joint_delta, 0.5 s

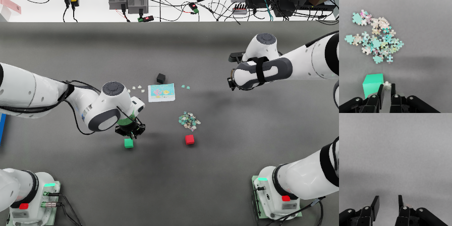R joints 17 9 -3 -142 0 151 8, 460 -401 84, 0 0 -100, 13 -99 0, 35. L joints -26 14 -31 -142 -6 152 -53, 218 115 67, -17 -6 -98, 3 -100 6, 16. Camera -80 -29 1024, 40 -3 -92, -3 -100 2

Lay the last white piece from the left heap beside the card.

R500500500500500500500501 L511522518531517482517496
